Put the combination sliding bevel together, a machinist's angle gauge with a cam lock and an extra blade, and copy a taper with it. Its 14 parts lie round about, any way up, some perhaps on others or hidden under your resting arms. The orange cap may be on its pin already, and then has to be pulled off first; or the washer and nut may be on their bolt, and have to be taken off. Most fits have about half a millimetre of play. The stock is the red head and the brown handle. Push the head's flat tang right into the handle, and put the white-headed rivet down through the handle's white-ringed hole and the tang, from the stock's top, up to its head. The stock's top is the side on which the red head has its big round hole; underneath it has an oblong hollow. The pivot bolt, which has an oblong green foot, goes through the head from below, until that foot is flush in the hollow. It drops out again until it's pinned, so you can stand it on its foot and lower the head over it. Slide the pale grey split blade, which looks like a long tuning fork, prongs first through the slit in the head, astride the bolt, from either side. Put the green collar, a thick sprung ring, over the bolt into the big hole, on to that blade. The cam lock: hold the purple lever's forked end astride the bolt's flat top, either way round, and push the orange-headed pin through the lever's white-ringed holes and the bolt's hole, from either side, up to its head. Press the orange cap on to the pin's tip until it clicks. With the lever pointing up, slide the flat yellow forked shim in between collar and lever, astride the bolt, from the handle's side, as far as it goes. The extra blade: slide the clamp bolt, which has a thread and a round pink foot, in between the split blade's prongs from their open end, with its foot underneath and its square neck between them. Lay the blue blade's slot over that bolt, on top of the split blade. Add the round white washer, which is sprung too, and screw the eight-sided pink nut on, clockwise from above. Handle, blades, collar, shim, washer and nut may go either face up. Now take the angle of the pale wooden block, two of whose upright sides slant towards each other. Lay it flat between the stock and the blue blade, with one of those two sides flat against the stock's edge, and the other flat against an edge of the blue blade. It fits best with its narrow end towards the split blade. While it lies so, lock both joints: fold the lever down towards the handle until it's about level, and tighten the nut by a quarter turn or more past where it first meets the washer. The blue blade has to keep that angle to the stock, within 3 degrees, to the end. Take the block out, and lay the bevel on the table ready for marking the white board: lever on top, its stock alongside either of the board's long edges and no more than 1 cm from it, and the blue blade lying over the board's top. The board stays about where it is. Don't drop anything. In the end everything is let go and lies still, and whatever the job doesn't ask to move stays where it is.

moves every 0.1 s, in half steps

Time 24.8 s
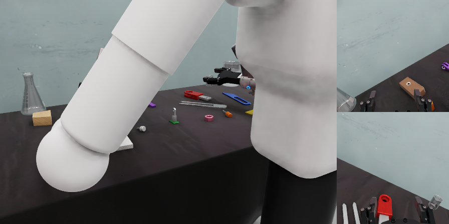C520 R542562537427505568564469570073e646546433 L444563484484505599593533513072e472543339

R512490482486502492500 L508490481485498493500
R527480463471504482500 L517480460470496486500
R531462451469504481500 L524462450467498487500
R531464448472504480500 L526462452467498487500
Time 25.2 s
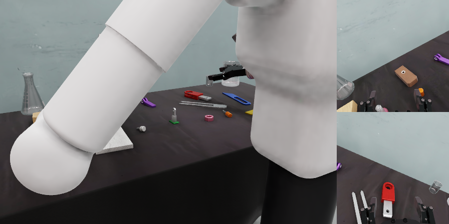C520 R547560531432528567563476574073e654542432 L447560477483528594596526509072e468539333

R530466450472502480500 L524464450467496487500
R530466452469502481500 L523462452468496485500
R530464452469504481500 L522462453468496485500
R529458454472504480500 L519460454467496487500
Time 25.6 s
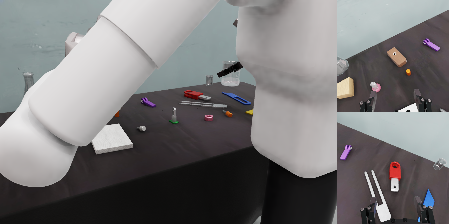C520 R554556520440555559562485577073e658537434 L452556466486554583599516507072e464535331

R526456457474504482500 L518456455469496488500
R527456460472506483500 L516456457470496486500
R521458463474504484500e522422566 L516458464473496486500e427420524
R521462473481502485500e542384572 L505464465474496494500e414388511
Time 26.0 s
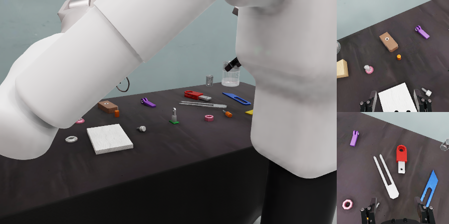C520 R558550510448572547563495578073e658531442 L458550458492572569600505507072e458529336

R527472478482502483500e538388558 L502474466475496496500e430394511
R525480492490504487500e523422536 L494482475483496499500e455422505
R519478502496504492500 L490482484489498501500
R512486492492502494500 L500486484488498498500
